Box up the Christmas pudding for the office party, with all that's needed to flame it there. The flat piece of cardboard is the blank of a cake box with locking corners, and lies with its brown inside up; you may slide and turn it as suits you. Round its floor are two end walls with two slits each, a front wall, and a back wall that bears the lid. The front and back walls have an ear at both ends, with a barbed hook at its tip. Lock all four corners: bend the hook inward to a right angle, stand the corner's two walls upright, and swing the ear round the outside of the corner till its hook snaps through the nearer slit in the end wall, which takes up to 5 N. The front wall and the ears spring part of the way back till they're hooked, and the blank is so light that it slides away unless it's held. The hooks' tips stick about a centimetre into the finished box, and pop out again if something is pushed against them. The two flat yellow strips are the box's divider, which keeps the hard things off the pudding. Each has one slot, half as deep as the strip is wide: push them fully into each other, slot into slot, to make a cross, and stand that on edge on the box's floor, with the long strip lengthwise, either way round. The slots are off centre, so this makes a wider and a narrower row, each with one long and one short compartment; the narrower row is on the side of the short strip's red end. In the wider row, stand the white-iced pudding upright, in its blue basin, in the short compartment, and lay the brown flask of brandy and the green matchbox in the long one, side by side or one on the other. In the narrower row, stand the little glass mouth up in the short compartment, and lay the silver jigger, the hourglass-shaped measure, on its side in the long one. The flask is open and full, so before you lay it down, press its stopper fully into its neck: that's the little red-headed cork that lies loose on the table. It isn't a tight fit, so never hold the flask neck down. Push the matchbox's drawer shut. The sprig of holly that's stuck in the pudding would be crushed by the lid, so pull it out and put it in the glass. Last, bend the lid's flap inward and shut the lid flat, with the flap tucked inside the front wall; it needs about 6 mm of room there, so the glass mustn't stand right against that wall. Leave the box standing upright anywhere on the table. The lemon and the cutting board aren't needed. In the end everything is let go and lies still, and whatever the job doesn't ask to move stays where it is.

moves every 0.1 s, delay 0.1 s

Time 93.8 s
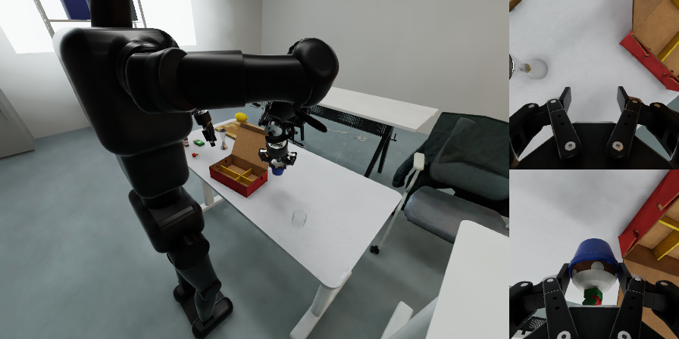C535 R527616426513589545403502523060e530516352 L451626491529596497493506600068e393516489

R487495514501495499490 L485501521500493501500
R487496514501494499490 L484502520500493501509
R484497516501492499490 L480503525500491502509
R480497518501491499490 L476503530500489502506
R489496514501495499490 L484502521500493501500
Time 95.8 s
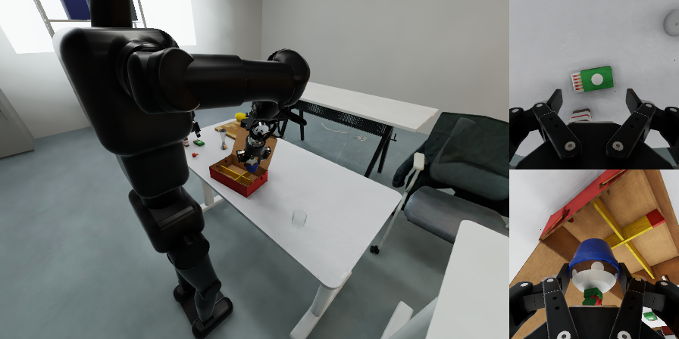C535 R501623440490590543403501476060e523521371 L417634529515598511437501577086e387522489

R505497504 L500508501500496500500
R505497504 L500508501500496500500e509505499
R505497504 L500507501500496500500e509504499
R504498503 L502506502500497500500
R503498502 L502504502501497500500
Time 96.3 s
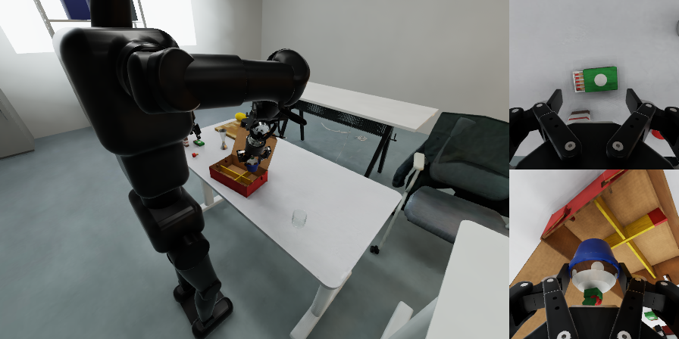C535 R501623441491589544403502476060e523521371 L416637530513598512431500572086e389525489

R502499501 L500503500
L502501499
L503500499
L503500499
L503500499
L502500499
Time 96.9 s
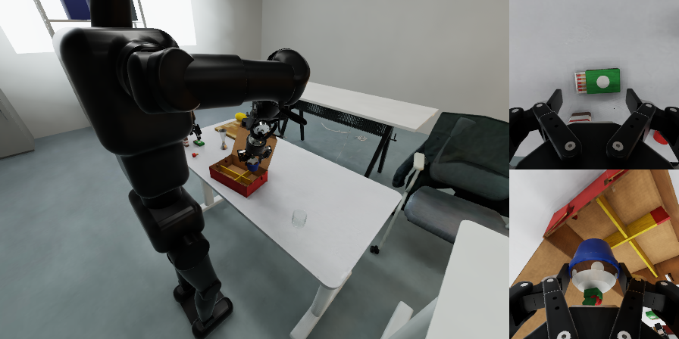C535 R502623441491589544403502476060e523521371 L416638530512598513429499571086e390526488

hold
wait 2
R500508499 L504510501
R501516498 L507520503
R498522497 L505523501
R498521498 L502520500
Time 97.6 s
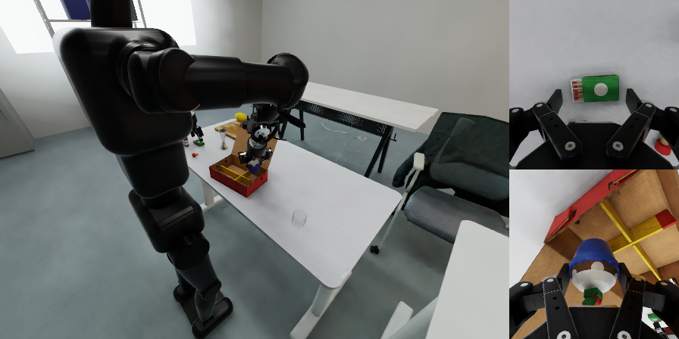C535 R503626442492589545403503477060e522524371 L418643531513598513429500571086e393530487

R497514498 L500512500
R497511499 L499505500499500501460
R497511500 L498501500499500500460
R498511499 L498501501500501500460
R498508498 L497501501501500501460
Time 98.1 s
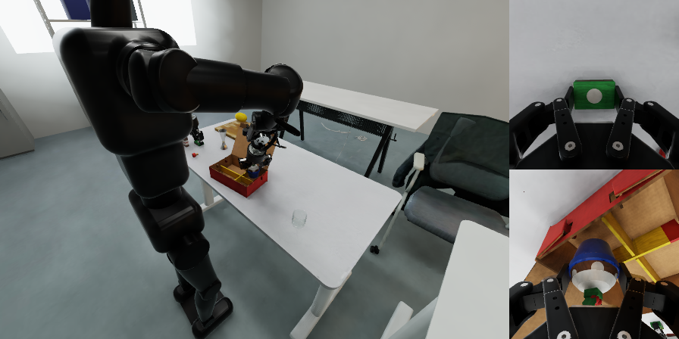C535 R503633441492589545403503477060e521528373 L419647531513598512429501571056e396537485

R498507499 L497501501501500501460
R497508499 L497501500500500501460
R497509499e499511497 L497501500500500500460
R497508499e499511496 L498501500
R497505498 L498501500
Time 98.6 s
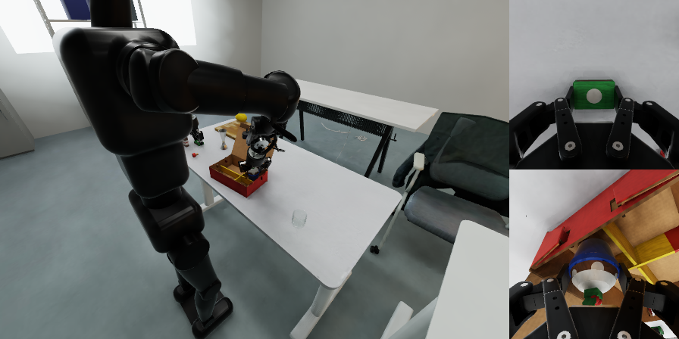C535 R502637441492589545403503476060e520532372 L419647531513598513429500571054e396536485

R499502499 L497501500
L497501500
L498501500
R498500499 L498501500
R498500499 L497501500
L497501500
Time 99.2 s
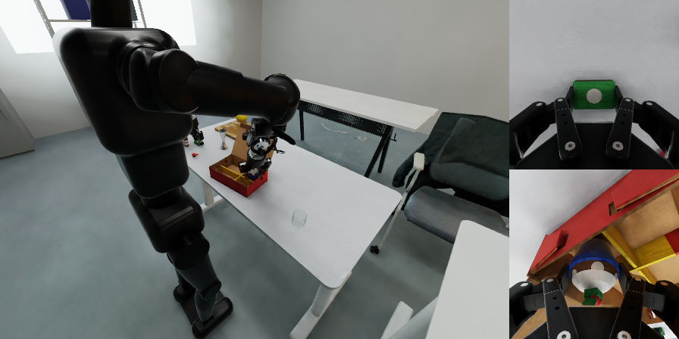C535 R502637441492589544403502476060e520533372 L419647531513598513429500571054e396536485

L497501500
L498501500
L498501500
L497501500
L497501499
L497501500
L497501500
L498501499
R500500500501500500514 L498487500
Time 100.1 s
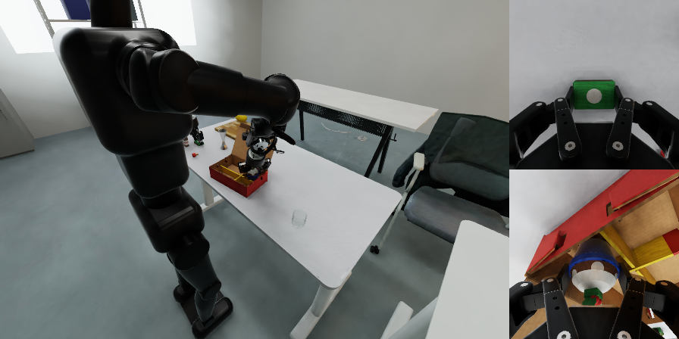C535 R502637441491589544403502476060e520533372 L419647531514598513429500571054e395535486

R500500500501500500507 L498473500
R500501500500501500505 L498465504501504498490
L496466505501508495490
R500485500 L494472503502510493490
R500470500 L495478500502511493490
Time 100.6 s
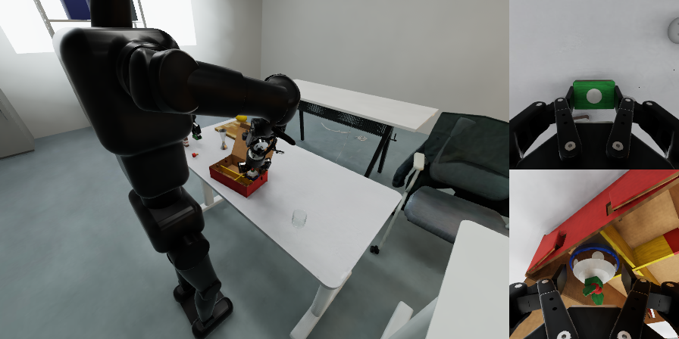C535 R502637441491589544403502477067e520532371 L418635531518598512436502577054e389523489

R502468502 L495484498501510494490
R510472494499502498500 L498484496502510494490
R516474485497505498500 L500483493502511494490
R518476486498505498500 L501484492501510494490
R518484481498504498507 L503485491501510494490
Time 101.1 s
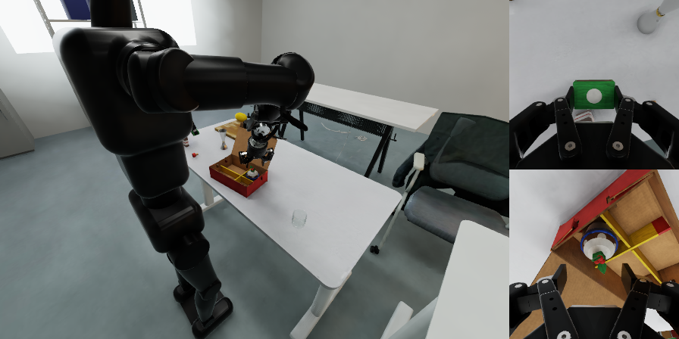C535 R505623437494590542402503481067e525522366 L418627527531595510454506588054e380515488

R520491474498505499507 L505485488501510494490
R522494469498505499505e510492471 L506484487502510494490
R515495479499504499500e507496478 L503489492501507496490
R514497479499504500500 L507489488501507497490
R516498473499504500500 L513487480501509496490
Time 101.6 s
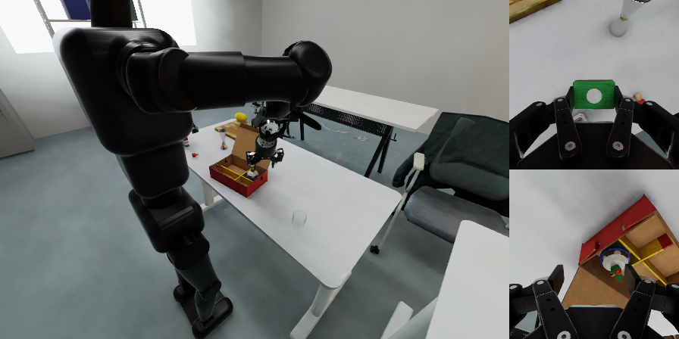C535 R514618426499592540401504487073e529517356 L420621521540591506470507595054e375511487

R520498467498505500500 L517484476501510494490
R513498478499504500500 L510488486501507496490
R514498479499504500506 L512490484501505497490
R516499473499504500506 L517490477501506498490
R520499468499505499500 L522489472500507497490
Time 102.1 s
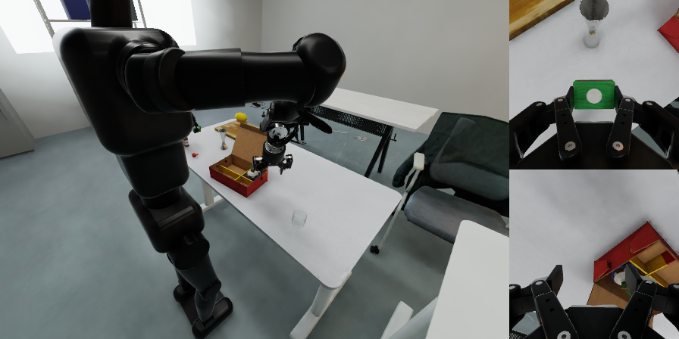C535 R520618414501593538400504493075e530514347 L426616513546589502483506598054e372507486

R513499478499503500500 L515492482500504498490
R512500478499504501500 L516494482500502499490e496500499
R516500473500505500500 L520494478500502499490e498501500
R519501467499505500500 L522494471499503499490
R512501477499504500500 L514496480
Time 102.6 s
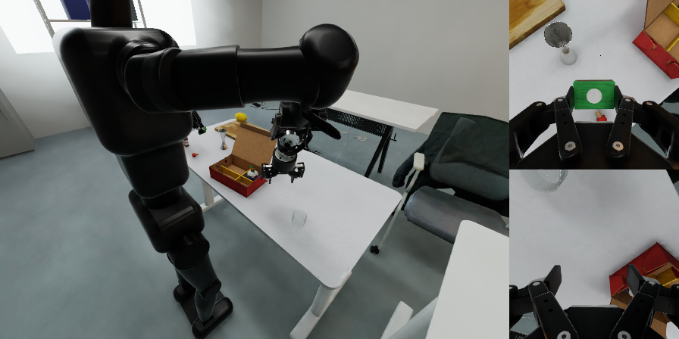C535 R530618399504593536400504500078e530511335 L437612500548587499490506599054e371506486

R513502477499505500506 L519496480
R514503472500506501506 L522498478
R518504466499507501500 L527497471499501501490
R514503476499505500500 L518498480
R513505477500506500500 L520498479499500500490
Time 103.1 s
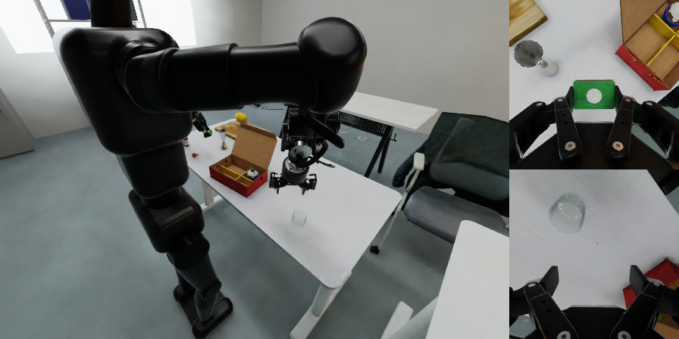C535 R537619386506594535400503509084e529509325 L447611489548588499490507599054e377506487

R514507473500508501500 L523500477499498502490
R517509466499510501500 L527501470498499502490
R512506477499507500500 L520500479e515508502
R507511488499507500500 L519501480499499502490e517510502
R504517495500508501500 L521504478498496503490
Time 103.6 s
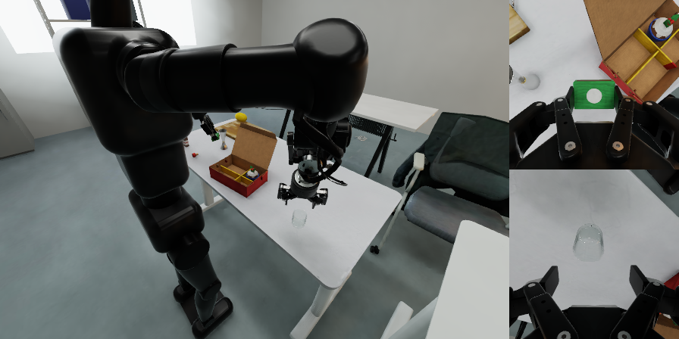C535 R542621375508594533402502520084e527509320 L457611479546589499488508599054e385509489

R503520495500508501500e502516502 L527504470498497503490
R502514496500506501500e501512500 L519503479
R499507497 L520504480498498502490
R500502499 L524506480498495503490
L529506474498495503490
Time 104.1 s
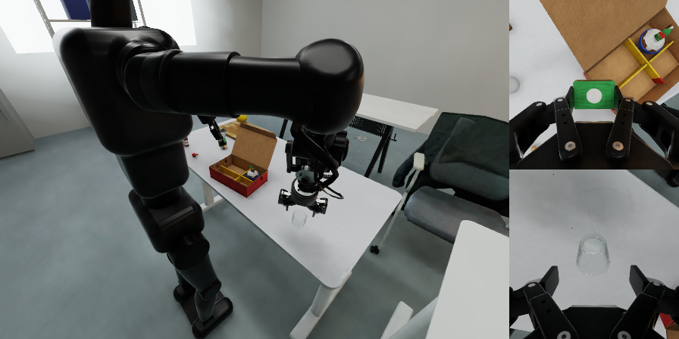C535 R544628374511594533405500531084e528514320 L467613470541591500479509597054e397513489

L520504481499497502490
L521507482499497503490
L524511482498494504490
L526510478498495504490
L519509483498496503490e529504485
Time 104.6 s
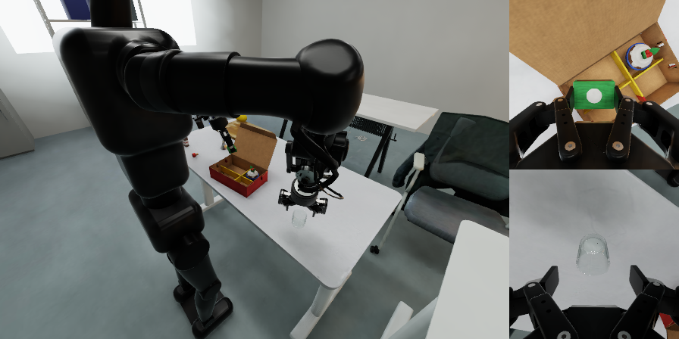C535 R544628374511594533405500531084e528514320 L479617461535594502469510594054e413519484

L514511488499498502490e521504488
L510512495
L506512496499499501490
L504510497
L504509497500499501490
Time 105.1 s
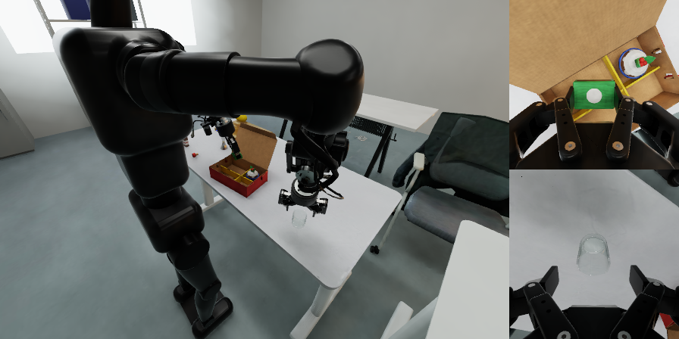C535 R544628374511594533405500531084e528514320 L485623455531595501464510593054e423523479

L503508497
L503507498499499500490
L503507499
L503507499500499501490
L503504499
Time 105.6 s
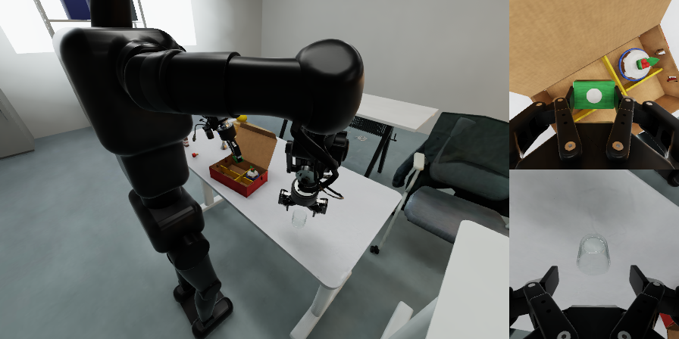C535 R544628374511594533405500531084e528514320 L486626454530595501462511592054e425526477

L502501499
hold
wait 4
R502510505 L501510500
R504519509 L502520499
R502521508 L500525499
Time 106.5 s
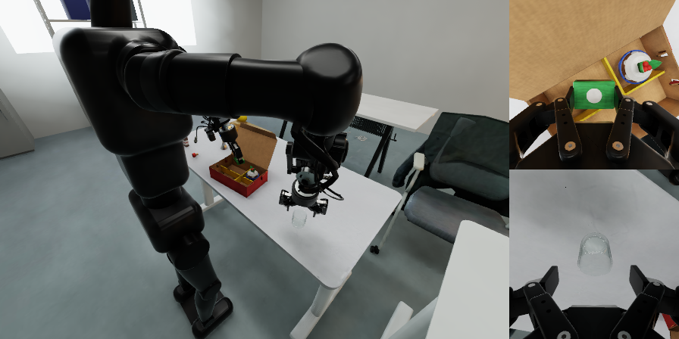C535 R545630375511594533405501531084e528516322 L487630454529596502462510592054e426528476

R500517505 L500523499
R499511503 L499516500e496518497
R499510503 L499513499e494516498
R500510504 L499513499
R499510504 L499511500
